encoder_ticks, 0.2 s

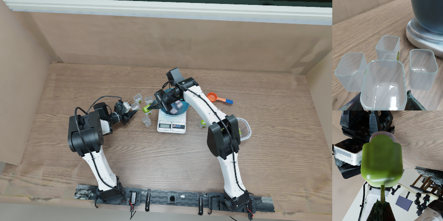R joints 32 133 120 -54 -58 81, 373 132 187, -24 84 -49, -71 -49 -50, 3. L joints 18 123 48 38 60 39, 434 240 52, 65 -69 -31, -75 -66 -9, 33. Camera -18 32 928, 46 3 -89, 5 -100 0
2409,3565,3409,1429,1388,2972,3,2256,3446,2588,2475,2727,2488,33

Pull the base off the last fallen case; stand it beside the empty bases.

2365,3597,3368,1462,1264,2970,0,2262,3518,2639,2447,2756,2485,0
